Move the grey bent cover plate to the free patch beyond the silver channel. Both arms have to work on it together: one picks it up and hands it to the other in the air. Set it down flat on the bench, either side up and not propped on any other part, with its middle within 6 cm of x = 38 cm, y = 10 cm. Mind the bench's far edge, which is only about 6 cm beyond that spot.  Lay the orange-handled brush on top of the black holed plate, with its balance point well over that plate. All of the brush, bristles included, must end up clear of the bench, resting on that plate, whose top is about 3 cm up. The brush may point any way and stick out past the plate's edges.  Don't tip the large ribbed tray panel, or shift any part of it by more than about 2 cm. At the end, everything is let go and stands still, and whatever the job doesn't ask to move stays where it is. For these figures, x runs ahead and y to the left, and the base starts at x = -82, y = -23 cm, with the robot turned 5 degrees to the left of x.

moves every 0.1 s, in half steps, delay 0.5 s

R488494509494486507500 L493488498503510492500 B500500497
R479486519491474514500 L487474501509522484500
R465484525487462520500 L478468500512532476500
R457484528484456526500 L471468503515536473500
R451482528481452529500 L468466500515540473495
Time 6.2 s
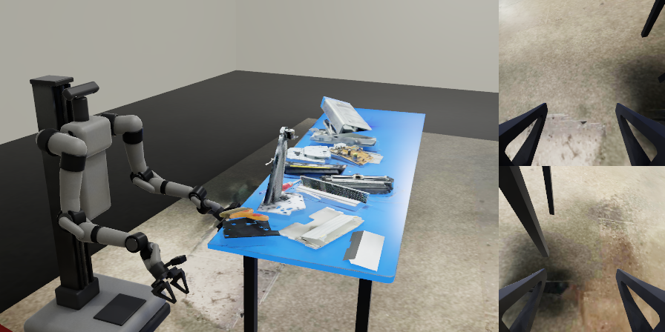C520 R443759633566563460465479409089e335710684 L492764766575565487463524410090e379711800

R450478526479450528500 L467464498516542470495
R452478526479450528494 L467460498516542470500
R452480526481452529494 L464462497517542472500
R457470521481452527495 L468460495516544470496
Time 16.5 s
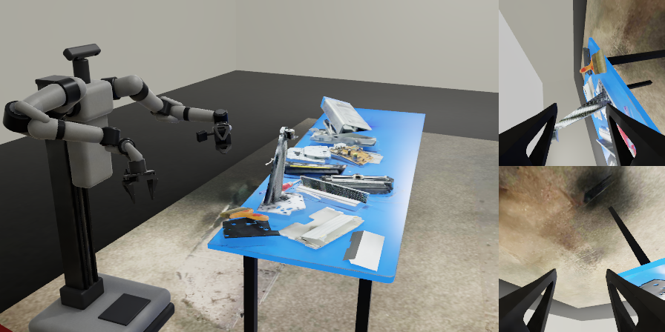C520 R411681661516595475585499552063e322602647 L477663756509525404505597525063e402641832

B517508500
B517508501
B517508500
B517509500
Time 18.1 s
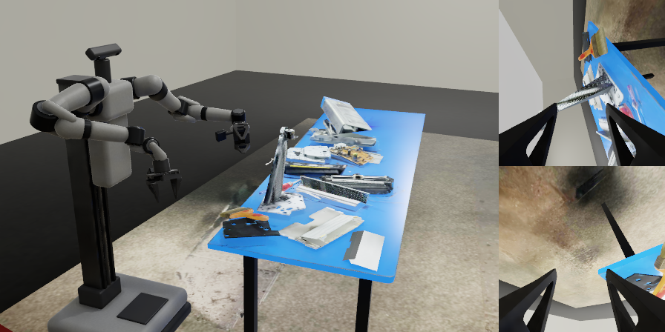C520 R432681663516595475585499552063e343602648 L497663758509525404505597525063e421641834

B517509501
B517509500
B517509500
B517509501
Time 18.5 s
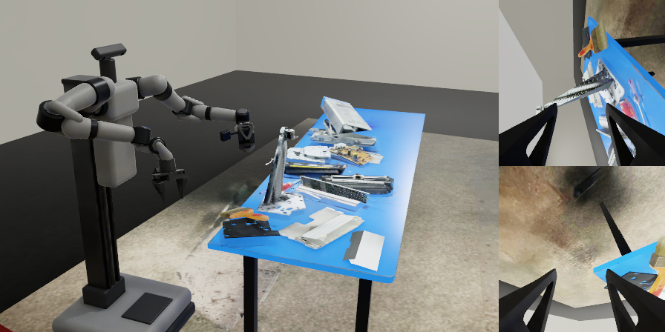C520 R437681664516595475585499552063e348602648 L501663759509525404505597525063e426641835

B517509501
B517509501
B517508500
B517508500
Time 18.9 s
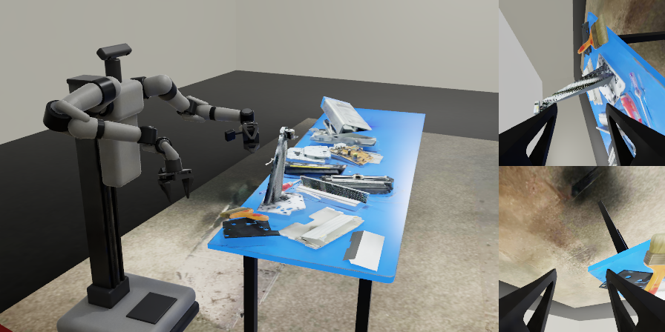C520 R442681664516595475585499552063e353602649 L507663759509525404505597525063e431641835

B517508501
B517509501
B517509501
B517509500
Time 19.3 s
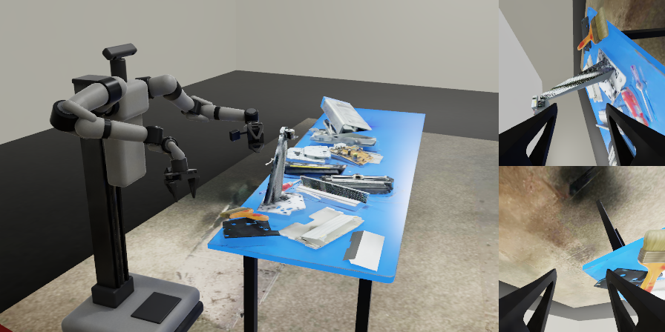C520 R447681665516595475585499553063e358602649 L512663760510525404505597525063e436641836

B517509500
B517509501
B517509501
B517509501
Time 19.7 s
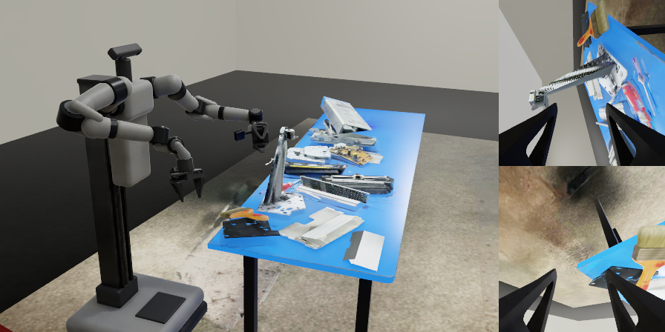C520 R452681665516595475585499553063e363602650 L516663761510525404505597525063e441641836

B517509501
B517508500
B517508500
B517508501
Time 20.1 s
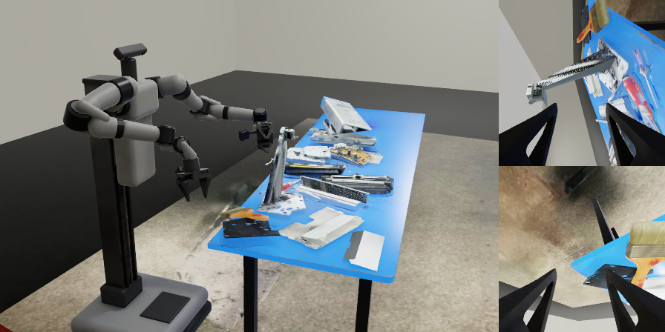C520 R457681666516595475585499553063e368602650 L522663761510525404505597525063e446641837

B517509501
B517509500
B517509501
B517509501
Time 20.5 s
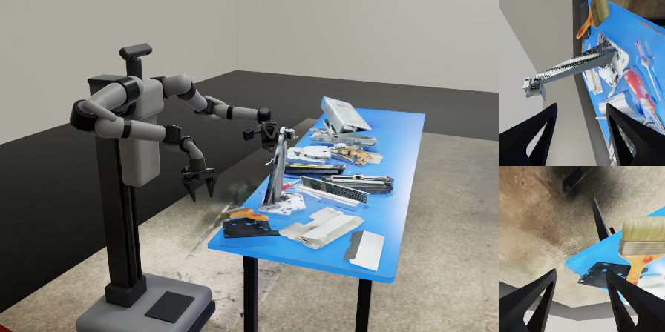C520 R462681666516595475585499553063e373602651 L527663762510525404505597525063e451641837

B517509501
B517509500
B517509500
B517509501
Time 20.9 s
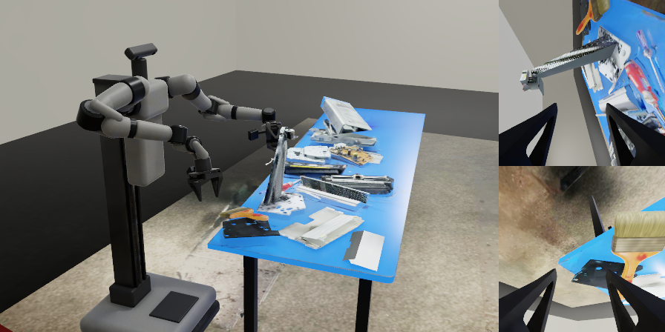C520 R467681667516595475585499553063e378602651 L531663762510525404505597525063e456641838

B517508501
B517508501
B517508500
B517509500
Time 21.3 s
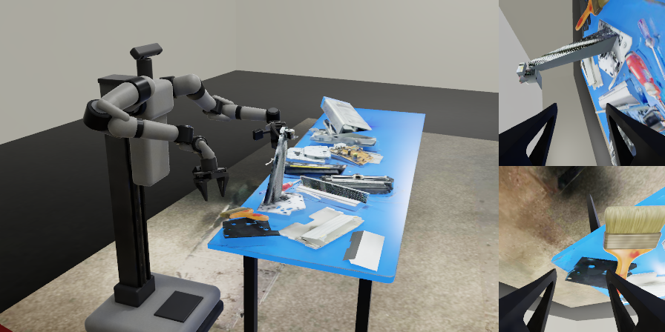C520 R473681668516595475585499553063e383602651 L537663763510525404505597525063e461641838

B517509501
B517509501
B517509500
B517509500
